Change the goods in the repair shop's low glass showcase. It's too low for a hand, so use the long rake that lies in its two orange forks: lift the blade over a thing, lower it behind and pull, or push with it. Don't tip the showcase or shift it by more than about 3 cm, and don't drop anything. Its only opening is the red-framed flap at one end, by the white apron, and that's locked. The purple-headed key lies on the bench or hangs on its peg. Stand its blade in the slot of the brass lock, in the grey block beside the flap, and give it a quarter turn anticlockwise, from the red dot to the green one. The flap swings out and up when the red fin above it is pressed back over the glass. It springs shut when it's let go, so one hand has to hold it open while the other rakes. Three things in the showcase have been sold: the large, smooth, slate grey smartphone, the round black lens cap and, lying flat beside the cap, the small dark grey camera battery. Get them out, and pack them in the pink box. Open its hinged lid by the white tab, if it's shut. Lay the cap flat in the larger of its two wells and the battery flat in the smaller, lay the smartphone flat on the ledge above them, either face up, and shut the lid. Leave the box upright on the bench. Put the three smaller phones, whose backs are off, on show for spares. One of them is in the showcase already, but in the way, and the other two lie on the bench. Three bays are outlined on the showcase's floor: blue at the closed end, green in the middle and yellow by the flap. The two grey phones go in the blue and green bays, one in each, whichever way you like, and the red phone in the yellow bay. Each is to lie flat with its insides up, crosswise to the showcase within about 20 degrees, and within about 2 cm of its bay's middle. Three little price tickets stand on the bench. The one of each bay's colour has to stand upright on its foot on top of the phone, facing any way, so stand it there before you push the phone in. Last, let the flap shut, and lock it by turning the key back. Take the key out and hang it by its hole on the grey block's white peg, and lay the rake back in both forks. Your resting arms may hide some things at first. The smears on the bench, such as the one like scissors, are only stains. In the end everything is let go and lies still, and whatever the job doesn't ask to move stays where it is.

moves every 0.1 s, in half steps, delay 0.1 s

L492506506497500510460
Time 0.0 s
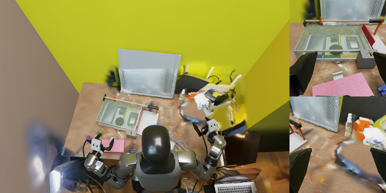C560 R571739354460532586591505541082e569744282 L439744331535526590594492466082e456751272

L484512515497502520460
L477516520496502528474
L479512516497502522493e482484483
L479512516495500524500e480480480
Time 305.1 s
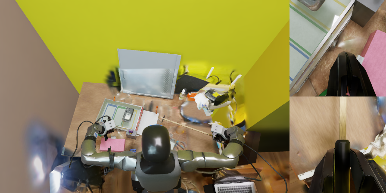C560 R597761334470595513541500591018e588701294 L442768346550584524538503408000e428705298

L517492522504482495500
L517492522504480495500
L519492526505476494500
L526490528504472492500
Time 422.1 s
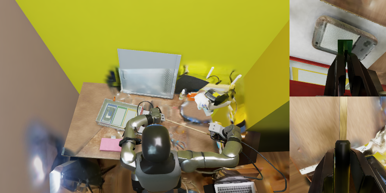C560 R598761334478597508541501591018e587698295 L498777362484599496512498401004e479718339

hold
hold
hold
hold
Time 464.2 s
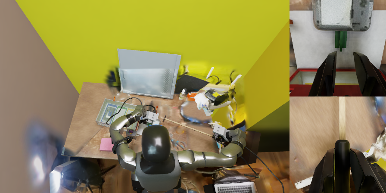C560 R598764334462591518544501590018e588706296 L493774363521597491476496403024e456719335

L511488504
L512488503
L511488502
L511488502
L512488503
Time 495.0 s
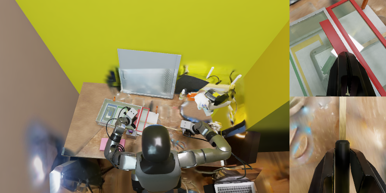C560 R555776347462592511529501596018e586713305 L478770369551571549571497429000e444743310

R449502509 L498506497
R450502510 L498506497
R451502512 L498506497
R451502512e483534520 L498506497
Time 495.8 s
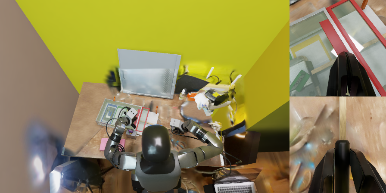C560 R540778350461592510530503595018e582722313 L478770369551571549571497429000e444743310

R473498508 L498506497
R472496509 L498506497
R475496506 L498506497
R478496507 L498506497
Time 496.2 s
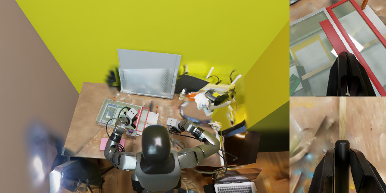C560 R535778351461592510530503595018e579724316 L478770369551571549571497429000e444743310

R479496508 L498506497
R476498508 L498506497
R476496508 L498506497
R476496508 L498506497
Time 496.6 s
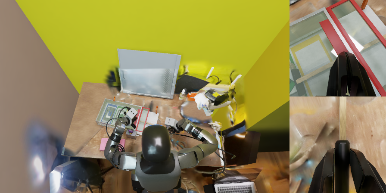C560 R533778352461592509530503595018e578726317 L478770369551571549571497429000e444743310

R476496508503498498490 L498506497
R483496508 L498506497
R489496506 L498506497
R492496503 L498506497
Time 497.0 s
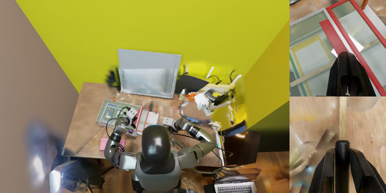C560 R530778353462592509530503595018e576727319 L478770369551571549571497429000e444743310

R492496503 L498506497
R494494505 L498506497
R494494505 L498506497
R494494505 L498506497
R494494505 L498506497
R494494505 L498506497
R494494505 L498506497
R494494505 L498506497
R494494502 L498506497
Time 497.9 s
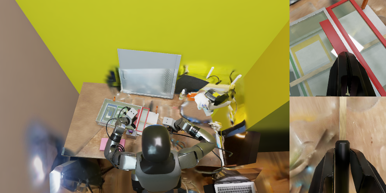C560 R530778353463592510530502595018e576727319 L478770369551571549571497429000e444743310

R494496502 L498506497
R493496500 L498506497
R494498499 L498506497
R496498501 L498506497
R494498499 L498506497
R494498499 L498506497
R494498499 L498506497
R494496499 L498506497
R494498499 L498506497
R494498499 L498506497
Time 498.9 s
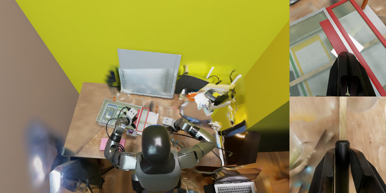C560 R530778353463592510530501595018e575727319 L478770369551571549571497429000e444743310

R496498501 L498506497
R496498501 L498506497
R496498501 L498506497
R496498501 L498506497
R506496505500496500490 L498506497
R519496508500494500490 L498506497
R522496509 L498506497
R526496511500496497490 L498506497
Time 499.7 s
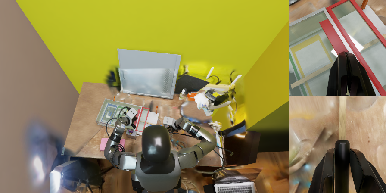C560 R532778354463592510528501596018e576725319 L478770369551571549571497429000e444743310

R527496510498494497490 L498506497
R527498510499496496490 L498506497
R530498503 L498506497
R532498496 L498506497
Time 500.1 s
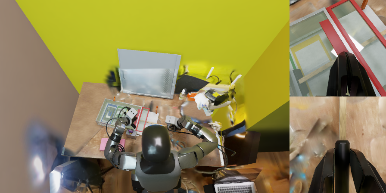C560 R536777355464593508525501597018e578723319 L478770369551571549571497429000e444743310

R538498494 L498506497
R532498493 L498506497
R531496494499500498490 L498506497
R534496495 L498506497
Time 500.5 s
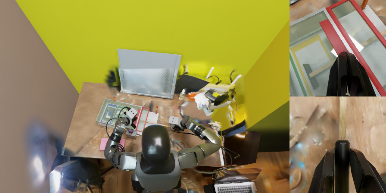C560 R541777354465593508525501597018e580721316 L478770369551571549571497429000e444743310

R535496494 L498506497
R535496494 L498506497
R534494495 L498506497
R535494494 L498506497
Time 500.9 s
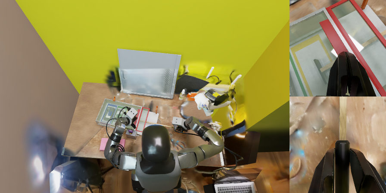C560 R547777353466594507524501597018e582719314 L478770369551571549571497429000e444743310

R535494494499502498490 L498506497
R534496495 L498506497
R534496495 L498506497
R537496492 L498506497
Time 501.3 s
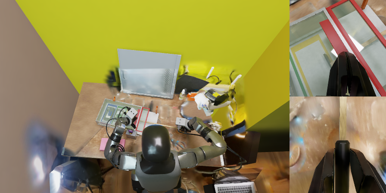C560 R552776352466594507524501597018e584716311 L478770369551571549571497429000e444743310

R537494492 L498506497
R532494493 L498506497
R532494493500502500490 L498506497
R532494493 L498506497
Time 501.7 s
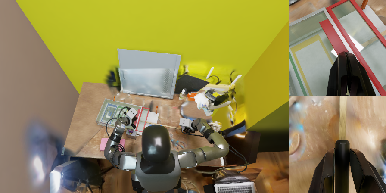C560 R558776350467594507524501597018e585714308 L478770369551571549571497429000e444743310

R535494494 L498506497
R532494493500504500490 L498506497
R534492492 L498506497
R533492490 L498506497
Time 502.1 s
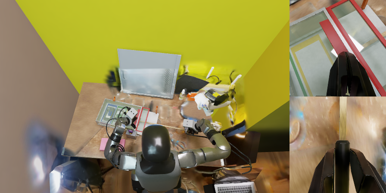C560 R563776348467594507524501597018e586712306 L478770369551571549571497429000e444743310

R536494491499504498490 L498506497
R532494493 L498506497
R534494492 L498506497
R536494488 L498506497
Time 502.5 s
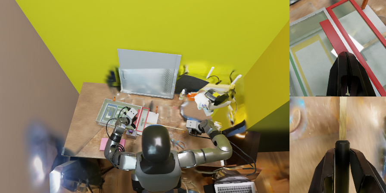C560 R568775347468594507524501597018e587710304 L478770369551571549571497429000e444743310

R538494487502506499490 L498506497
R536492488 L498506497
R536492491 L498506497
R537492492e503498488 L498506497
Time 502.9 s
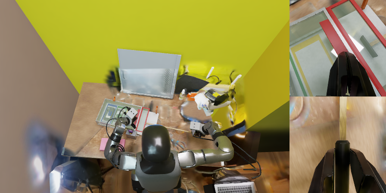C560 R573775344468595507525502597018e587708302 L478770369551571549571497429000e444743310

R537492492e502500489 L498506497
R538490494503504500490 L498506497
R539490496 L498506497
R537492492 L498506497
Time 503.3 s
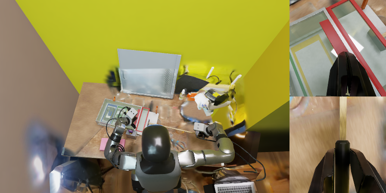C560 R578774342468594508527501596018e588707301 L478770369551571549571497429000e444743310

R534486492500508500490 L499502496
R534482489499510498490 L504498495
R536480491499512498490 L505494494
R536480491500510497490 L508490494
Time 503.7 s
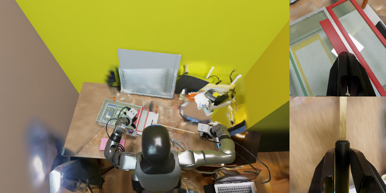C560 R582773340468594508528501596018e588706300 L478770369551571549571498429000e444743310

R536480491500512497490 L510488497
R536480488499512496490 L513486498
R533480490500512497490 L514484499
R534480492500512497490 L517484500
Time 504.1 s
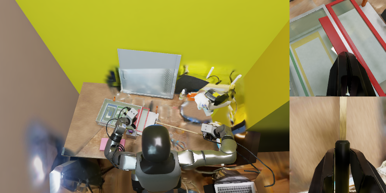C560 R588770338470595509533502594018e588703299 L478769368549573548572497431000e444743310

R536480491500512497490 L518484501
R537480490499512496490 L520486500
R537478490501510494490 L520488500
R537478490501510494490 L519488498
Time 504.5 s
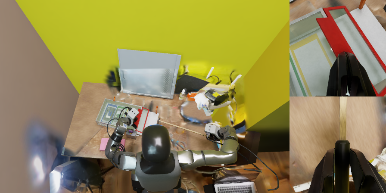C560 R592768336472595510538502592018e587701298 L480768367549573548572497431000e445743311

R537478490499512496490 L520486500
R537480490499512496490 L520486500
R527486492499510496490 L526484498
R519490496500506497490 L532482496
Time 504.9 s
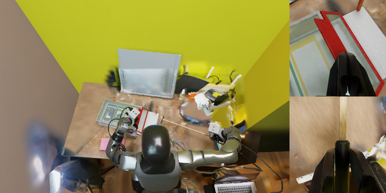C560 R597765335474596511542501591018e587699298 L482767367549573548572497431000e446744312

R513494498 L535480494
R512496496 L535478494
R510496497 L535476494
R510496497 L535474494
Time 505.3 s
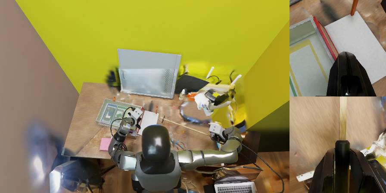C560 R597765334474596511542501591018e587698298 L486765366549573548572497431000e449745314

R510496497 L532476496
R510496497 L534484495509514498500
R510496497 L538492491513524498500
R510496497 L544492489518532497500
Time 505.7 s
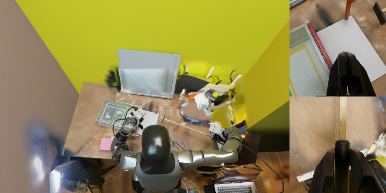C560 R597765334474596511542501591018e587698298 L490763365549573547571498429000e452745316

R510496497 L537490492512524496500
R512496496 L538488491513524498500
R510496497 L540490490515528496500
R510496497 L545490486518532497500e480488497
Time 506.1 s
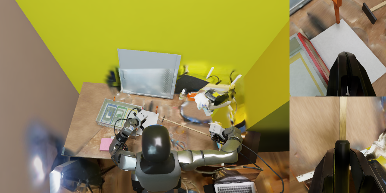C560 R597765334474596511542501591018e587698298 L493763363554571546563503422000e450745315

R512498496 L545490483518534497500e480486500
R512496496 L547490479515536496500
R512498496 L545486483516534498500
R512496496 L544486482516534498500
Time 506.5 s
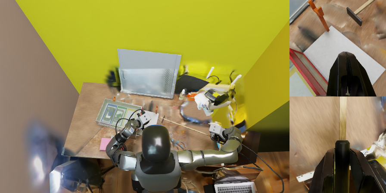C560 R597765334474596511542501591018e587698298 L499764360562567540546511412000e446743314

R512496496 L541488481517534500500
R510496497 L537488482517532500500
R510498497 L536486481517534502500
R512498496 L536486478517534502500
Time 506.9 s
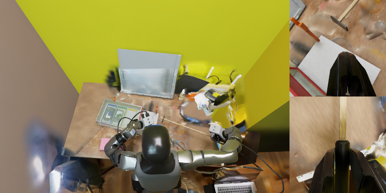C560 R597765334474596511542501591018e587698298 L504764357567566534529518406000e445741314

R512496496 L533488480516532501500
R510496497 L533488478514534502500
R510496497 L530488477515536504500
R510496497 L527490480514530505500
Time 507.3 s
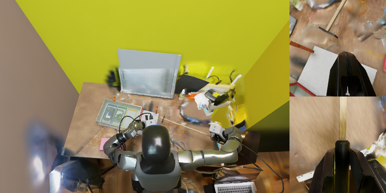C560 R597765334474596511542501591018e587698298 L508764354570566527514525404000e444739315

R510496497 L525492476514532505500
R510496497 L527490472515534506500
R510496497 L524488475514532505500
R510496497 L522490473515532506500
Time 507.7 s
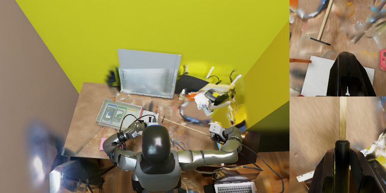C560 R597765334474596511543501591018e587698298 L511764350571568518493532406000e444737318

R510498497 L521490472516536508500
R508498497 L522490476513532508500
R505500496 L520492473512532509500
R503500498 L517492470513536510500
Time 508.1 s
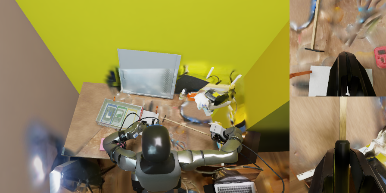C560 R598764334475596512544501590018e587698298 L513764346569572510475537411000e444735320

L516492475512530506500
L514492475513532510500
L513492470514536512500
L512492466516542518500e516488521
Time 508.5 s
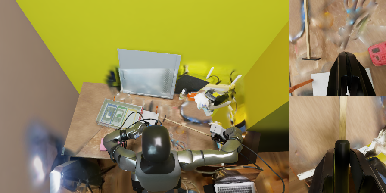C560 R599764334475596511544501590018e587698298 L514763342565576503457540419000e445733323

L510498463516544518500
L506500468517542520500
L501504472517542522500
L500510473515542524500
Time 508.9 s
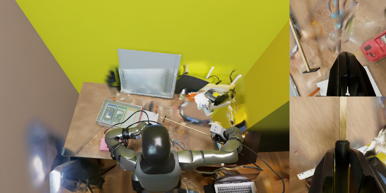C560 R599764334475596511544501590018e587698298 L515764337555584496435540436000e448730326

L495514474516540525500
L492520479516538525514
L490520480516538525513
L495512486510528517510
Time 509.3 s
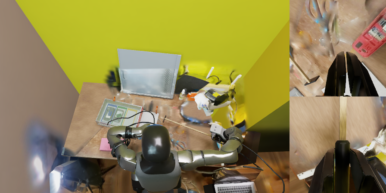C560 R599764334475596511544501590018e587698298 L513767333540592494417533456008e451727330

L494512489510524517515
L493514490510524517514
L493514490510524517508
L492512493510524517515
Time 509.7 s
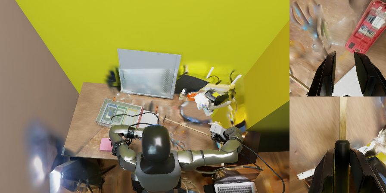C560 R599764334475596511544501590018e587698298 L512770331528596494408525470026e454726332

L495510494509522516514
L495510494511522514507
L495510494510518513500
L496508495510518513514
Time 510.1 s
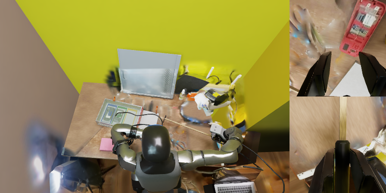C560 R599764334475596511544501590018e587698298 L510772330519598496403517482040e457725334

L496506495508516511514
L498506497507516510508
L498504497507514510500
L499504498506514508500e520480513
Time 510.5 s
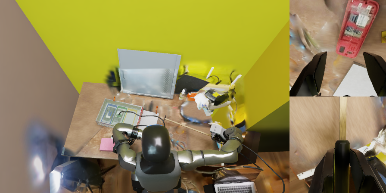C560 R599764334475596511544501590018e587698298 L509774329512599498401511490053e459725335

L499504498506514508500e520478513
L499504496502510506500
L500506493500508507514
L499504496503510508514
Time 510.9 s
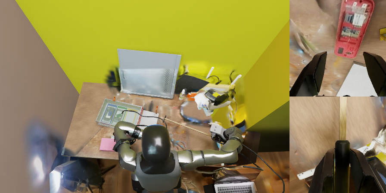C560 R599764334475596511544501590018e587698298 L509775328508600501400508497056e462723336

L498504497506512508508
L498502497506512508500
L499502498506512508500e522482509
L499502498506512508500e524480509
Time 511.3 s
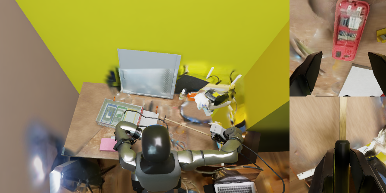C560 R599764334475596511544501590018e587698298 L508776327503600502400503502067e463723337

L498506497504512509500
L498504494502508506500
L502500499502504503500
hold
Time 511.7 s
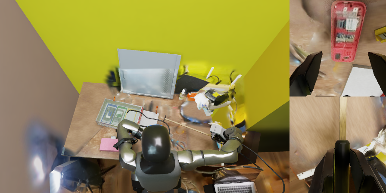C560 R599764334475596511544501590018e587698298 L508777327499600505400499508067e466721338

L503496500
L503496500
L504496502
L504496502
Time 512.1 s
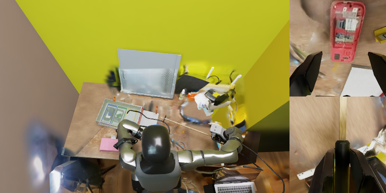C560 R599764334475596511544501590018e587698298 L507777327499600505400498507067e467721338

L504496502
L504496502
L504496502
L504496502
L503496500
L503496500
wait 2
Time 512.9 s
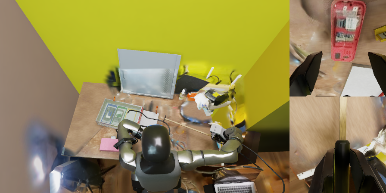C560 R599764334475596511544501590018e587698298 L508777327499600506400498508067e467721338

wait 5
L500504500500502500500
L497508500
L497510500498504501500
L497512500
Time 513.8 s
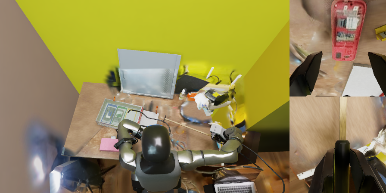C560 R599764334475596511544501590018e587698298 L508777327499600506400498509067e467721338

L496512501
L497512500
L497512500500502500500
L496514501
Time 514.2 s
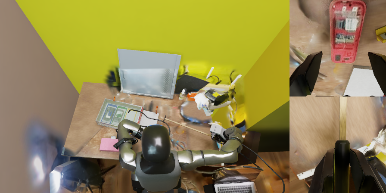C560 R599764334475596511544501590018e587698298 L508778327499600505401498510067e467721338

L496514501500504500500
L496512501
L497512500
L497512500
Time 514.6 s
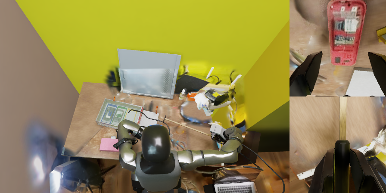C560 R599764334475596511544501590018e587698298 L507780327499600505401498512067e467722338

L497514500500502500500
L497514502
L497512500
L497512500
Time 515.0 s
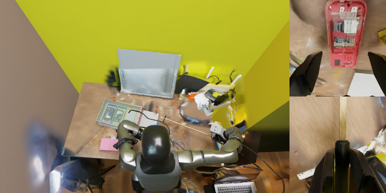C560 R599764334475596511544501590018e587698298 L507782327499600505401498513067e467722338

L497512500
L498512501
L499514498
L499512498
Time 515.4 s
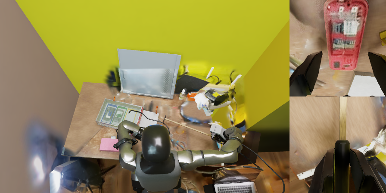C560 R599764334475596511544501590018e587698298 L507783327499600505401498513067e467723337

L497512500
L497510500
L499512498
L499512498
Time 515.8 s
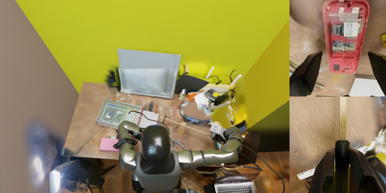C560 R599764334475596511544501590018e587698298 L507785327499600505401498513067e467724337

L497512500
L497512500
L497512500
L500500500
